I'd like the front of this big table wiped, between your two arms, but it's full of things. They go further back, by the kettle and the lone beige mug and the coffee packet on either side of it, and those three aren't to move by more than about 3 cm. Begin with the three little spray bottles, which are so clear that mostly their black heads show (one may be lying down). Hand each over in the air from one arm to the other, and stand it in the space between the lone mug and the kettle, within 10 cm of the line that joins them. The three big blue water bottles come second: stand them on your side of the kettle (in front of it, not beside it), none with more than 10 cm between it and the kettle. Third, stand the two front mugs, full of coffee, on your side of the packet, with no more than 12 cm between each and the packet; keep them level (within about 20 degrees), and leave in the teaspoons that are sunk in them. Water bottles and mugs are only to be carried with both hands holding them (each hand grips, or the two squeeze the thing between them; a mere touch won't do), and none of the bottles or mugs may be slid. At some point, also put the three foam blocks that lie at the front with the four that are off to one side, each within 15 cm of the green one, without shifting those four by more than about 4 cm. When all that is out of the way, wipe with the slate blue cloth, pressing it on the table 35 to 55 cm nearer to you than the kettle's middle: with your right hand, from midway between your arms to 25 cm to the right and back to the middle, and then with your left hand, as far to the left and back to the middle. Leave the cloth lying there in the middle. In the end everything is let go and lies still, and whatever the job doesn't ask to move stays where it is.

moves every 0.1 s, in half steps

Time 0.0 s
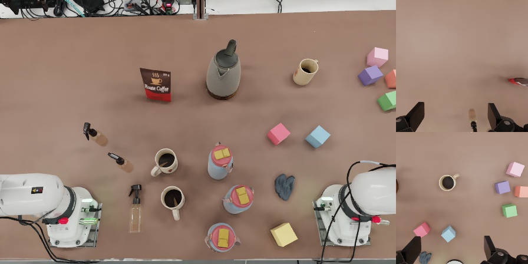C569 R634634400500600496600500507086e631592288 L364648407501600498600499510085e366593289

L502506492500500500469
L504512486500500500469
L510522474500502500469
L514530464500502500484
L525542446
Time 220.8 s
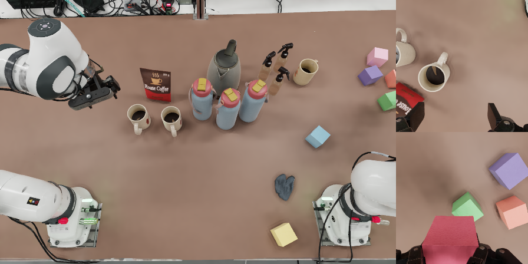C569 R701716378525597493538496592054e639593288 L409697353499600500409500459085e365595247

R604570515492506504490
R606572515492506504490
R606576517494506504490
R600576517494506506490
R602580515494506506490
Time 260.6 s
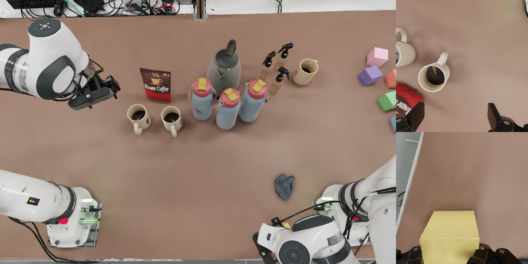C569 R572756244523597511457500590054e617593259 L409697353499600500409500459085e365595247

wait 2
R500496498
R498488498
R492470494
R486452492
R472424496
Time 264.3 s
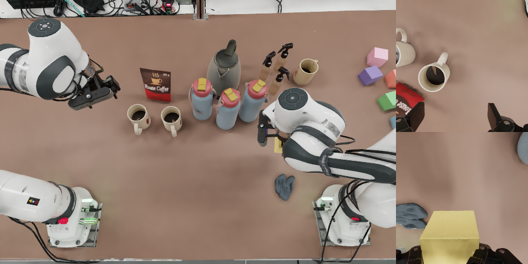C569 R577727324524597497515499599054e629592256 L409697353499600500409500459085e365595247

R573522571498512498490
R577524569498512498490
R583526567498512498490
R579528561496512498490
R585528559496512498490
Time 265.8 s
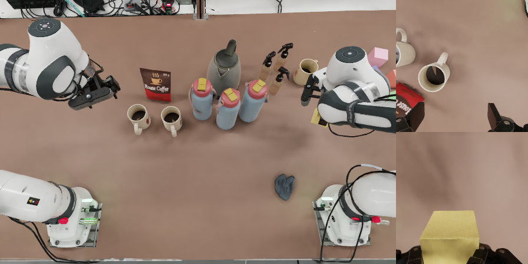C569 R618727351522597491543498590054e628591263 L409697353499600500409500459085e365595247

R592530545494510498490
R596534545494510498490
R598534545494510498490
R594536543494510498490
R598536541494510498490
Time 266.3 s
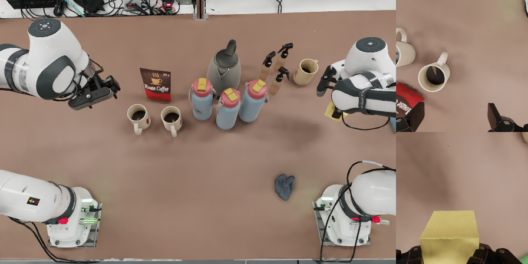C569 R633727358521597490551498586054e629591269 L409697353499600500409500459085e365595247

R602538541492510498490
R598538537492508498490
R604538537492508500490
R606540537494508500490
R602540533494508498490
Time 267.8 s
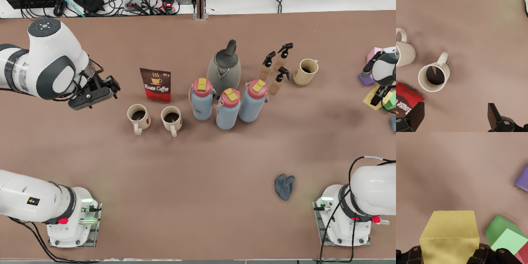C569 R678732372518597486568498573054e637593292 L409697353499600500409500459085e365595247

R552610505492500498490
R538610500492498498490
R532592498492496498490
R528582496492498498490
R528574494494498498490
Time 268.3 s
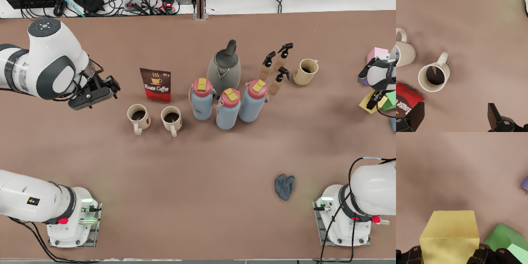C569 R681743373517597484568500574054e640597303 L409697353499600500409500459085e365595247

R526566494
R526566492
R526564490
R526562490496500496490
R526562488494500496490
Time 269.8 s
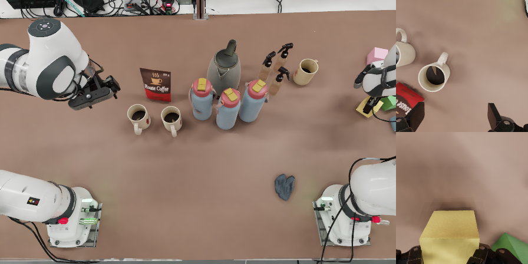C569 R684754373518597483568500573054e642601311 L409697353499600500409500459085e365595247

R506522494
R500508498
hold
hold
R498500500500500500532
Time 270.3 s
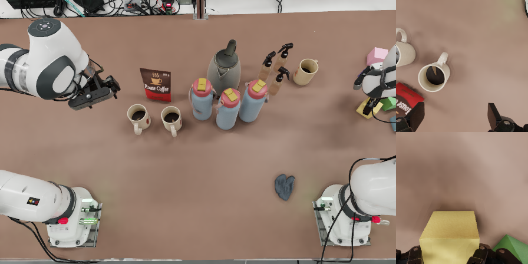C569 R684756373519597482568500573054e643603313 L409697353499600500409500459085e365595247

R498500502500500500532
R498500502500500500532
R496500502500500500524
R496496502500500500512
R496494502
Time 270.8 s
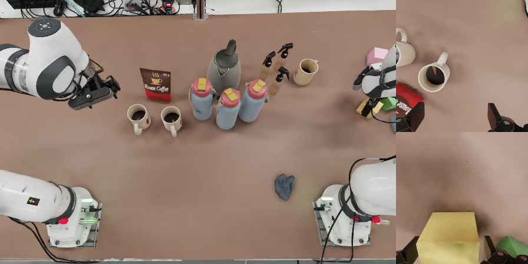C569 R684757373519597482568501573086e643603314 L409697353499600500409500459085e365595247

R494486502
R494480502
R492460504
R488442504
R482412506
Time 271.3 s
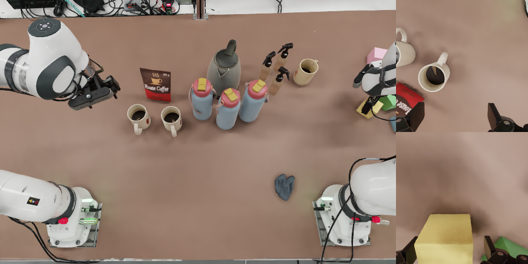C569 R684754375519597482568500574086e642602313 L409697353499600500409500459085e365595247

R474386506
R446390497500504502500
R418406487500510502500
R414434479498510502500
R398462467498514504500
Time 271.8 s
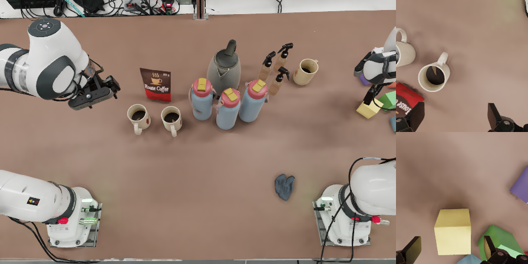C569 R678740378522596482569498572086e639597304 L409697353499600500409500459085e365595247

R392482457496516504500
R395490453496516506500
R389490447496518506500
R387486445496520504500
R393484445496518504500
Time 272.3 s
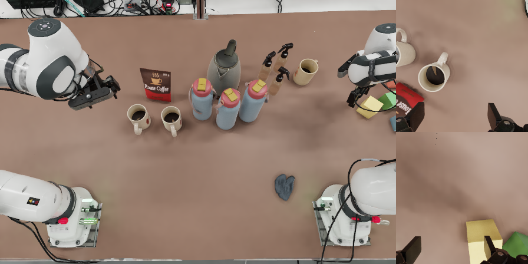C569 R662740375522595478576497565086e635596302 L409697353499600500409500459085e365595247

R393482441496518504500
R393482437496520506500
R399482437496520506500
R399482433496520504500
R399482429494520504500
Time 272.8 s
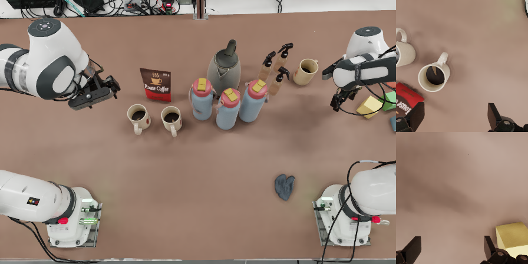C569 R646741369521594474582497557086e631595300 L409697353499600500409500459085e365595247

R403482429494518504500
R403482425494518504500
R403482423494520504500
R409482423496520504500
R409482419496520504500
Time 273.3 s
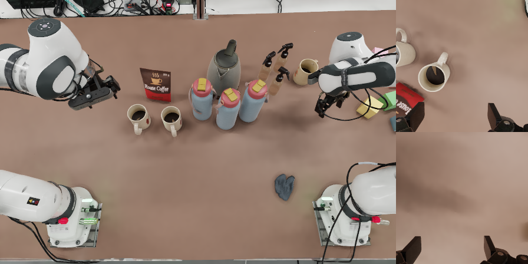C569 R630741361520593469587497549086e628594297 L409697353499600500409500459085e365595247

R409482415494520504500
R415480415494520506500
R417480413494520506500
R417482409494520504500
R423482411494520504500
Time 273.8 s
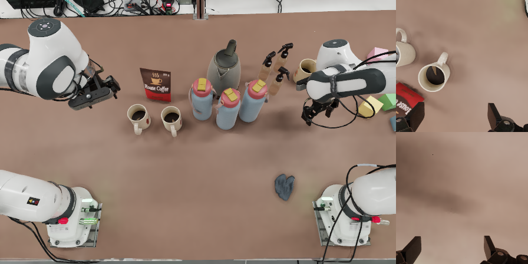C569 R616741350517592464592498539086e625594293 L409697353499600500409500459085e365595247

R423482407494520504500
R425482403494520504500
R431482407496518504500
R431480403496518504500
R431480399494520504500
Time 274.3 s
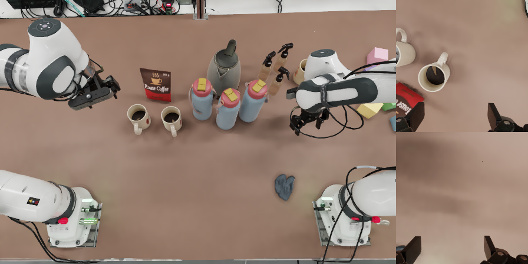C569 R604742338514590460596498529086e623593289 L409697353499600500409500459085e365595247

R437480401494520504500
R441480399494520504500
R441482395496520504500
R445482399496518506500
R447482395496518504500
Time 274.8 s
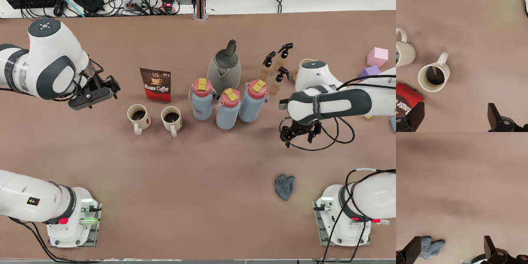C569 R593742324511589455598498519086e621592284 L409697353499600500409500459085e365595247

R449482395496518504500
R455482400496518504500
R459484404498518506500
R465484410498516506500
R469484418500514506500
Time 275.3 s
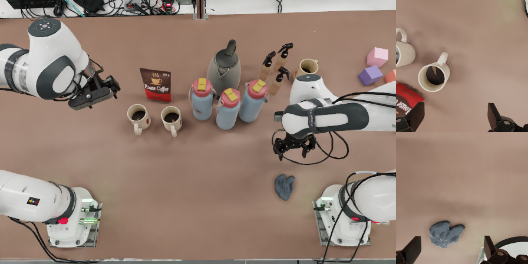C569 R585742310507587451599498511086e621591278 L409697353499600500409500459085e365595247

R477484434500512506500
R481486442500512506500
R483486450500510506500
R485488454502510506500
R486488458502508506500
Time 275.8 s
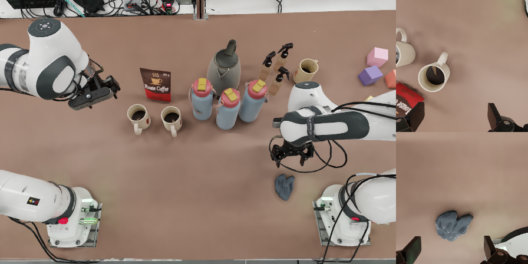C569 R581741303506586450600497507086e622591275 L409697353499600500409500459085e365595247

R488488462502508506500
R490488462502508506500
R488488462502508506500
R488488462502508508500
R490488466502508508500
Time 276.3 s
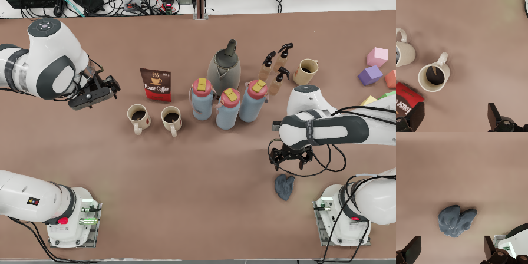C569 R580741300505586449600497505086e622591273 L409697353499600500409500459085e365595247

R492488472504506508500
R496488478504506506500
R496488480504504506500
R496488480504504506500
R496488480504504506500
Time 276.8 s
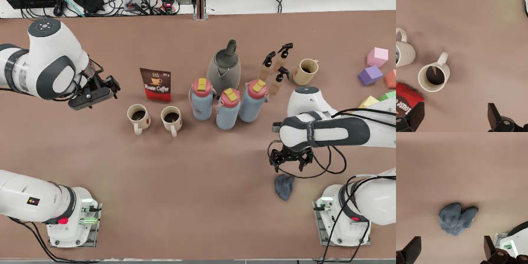C569 R580741298504586449600497503086e622591272 L409697353499600500409500459085e365595247

R496488484504504506500
R496488494504502506500
R496490502504502506500
R496492506
R496496506
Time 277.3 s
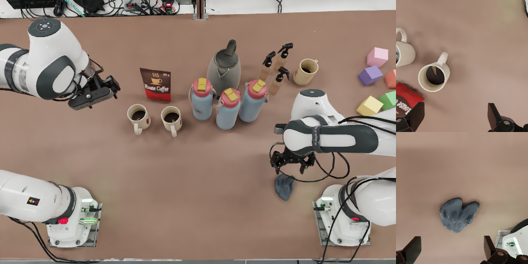C569 R579740297501587451600500501086e625591266 L409697353499600500409500459085e365595247

hold
hold
hold
hold
hold
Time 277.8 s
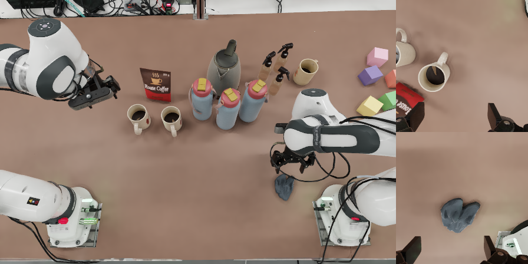C569 R579739297500587451600501502086e625591266 L409697353499600500409500459085e365595247

hold
R498504498
R498504498
R498504498
R498504498
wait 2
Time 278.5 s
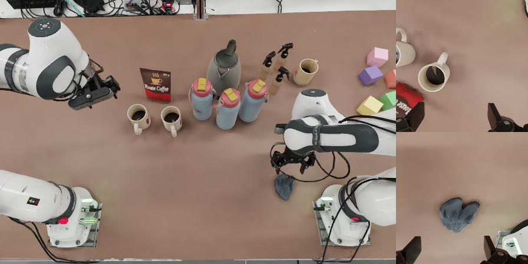C569 R580740296501587450600500502086e625591267 L409697353499600500409500459085e365595247

R496500504
R496498504
R496498504
R498498504
hold
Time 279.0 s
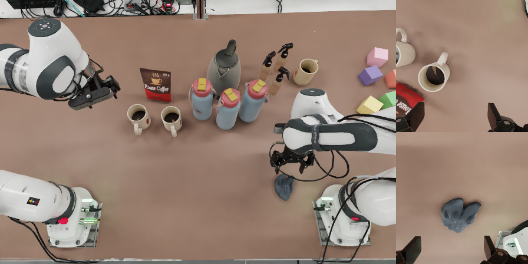C569 R579740297500587450600501502086e625591268 L409697353499600500409500459085e365595247

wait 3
R502506498
R502510496
R504526490
R504538486
R504558476502502500500
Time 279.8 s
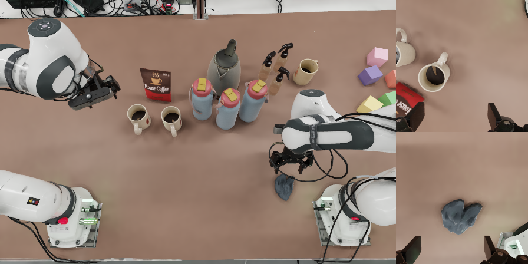C569 R579742296499586450600501501086e623591270 L409697353499600500409500459085e365595247

R506568468
R508558468
R508552466
R506544470
R506534474
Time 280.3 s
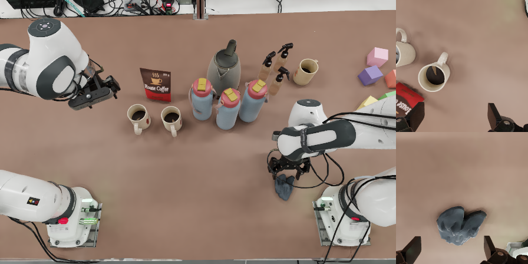C569 R579751292499586449600501499086e618592279 L409697353499600500409500459085e365595247

R506532476
R508528478
R508522482
R508520482
R508520482
